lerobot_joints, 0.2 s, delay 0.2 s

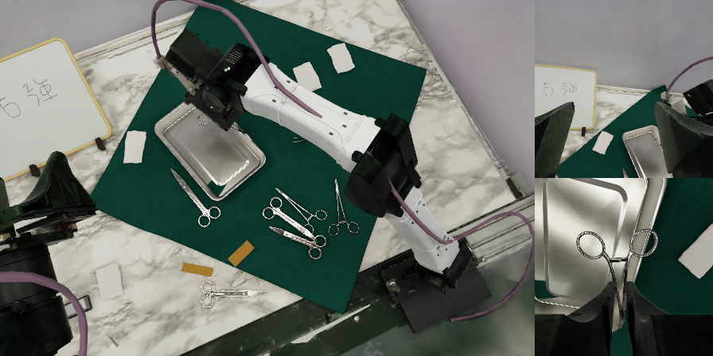R joints 31 139 132 -61 0 0, 455 -36 78, 31 18 -93, 51 -86 0, 13. L joints -19 56 50 13 -14 -12, 358 222 372, 99 -8 12, -10 -97 24, 88. Camera 155 -2 774, 21 -9 -97, -40 -91 0
{"right_j1.pos": 31.0, "right_j2.pos": 139.5, "right_j3.pos": 132.0, "right_j4.pos": -60.9, "right_j5.pos": 0.4, "right_j6.pos": 0.2, "right_grip.pos": 15, "left_j1.pos": -19.2, "left_j2.pos": 55.8, "left_j3.pos": 50.4, "left_j4.pos": 13.1, "left_j5.pos": -13.8, "left_j6.pos": -12.0, "left_grip.pos": 100}

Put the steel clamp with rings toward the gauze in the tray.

{"right_j1.pos": 32.9, "right_j2.pos": 141.4, "right_j3.pos": 130.5, "right_j4.pos": -54.8, "right_j5.pos": -0.1, "right_j6.pos": -2.1, "right_grip.pos": 0, "left_j1.pos": -19.2, "left_j2.pos": 55.8, "left_j3.pos": 50.4, "left_j4.pos": 13.1, "left_j5.pos": -13.8, "left_j6.pos": -12.0, "left_grip.pos": 100}
